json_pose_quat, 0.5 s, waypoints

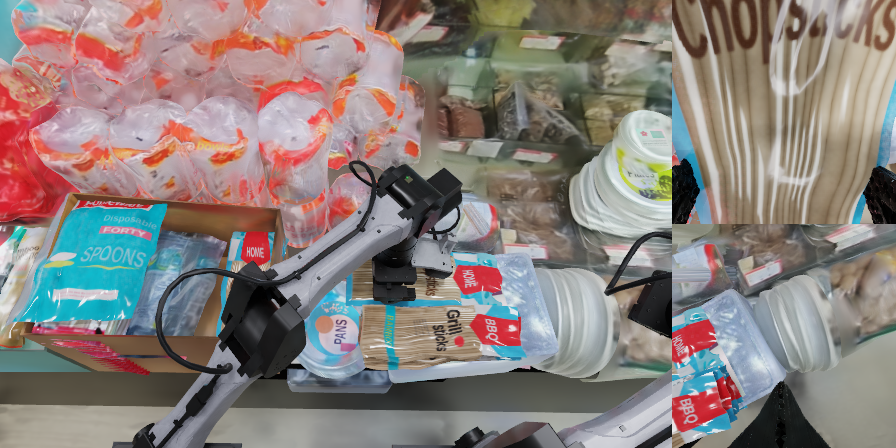R 198 -436 1013, 49 -10 -87, -41 -90 -12, 0. L 303 -118 836, -4 1 -100, -100 -2 4, 93. Camera -8 -20 1587, 48 -1 -88, 1 -100 1
{"right": {"position": [0.198, -0.436, 1.013], "rotation": [0.005, -0.941, 0.219, -0.257], "gripper": 0.000}, "left": {"position": [0.303, -0.118, 0.836], "rotation": [0.010, 0.714, -0.700, -0.019], "gripper": 0.093}}

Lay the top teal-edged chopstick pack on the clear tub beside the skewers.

{"left": {"position": [0.304, -0.108, 0.857], "rotation": [0.025, 0.717, -0.697, 0.008], "gripper": 0.094}}
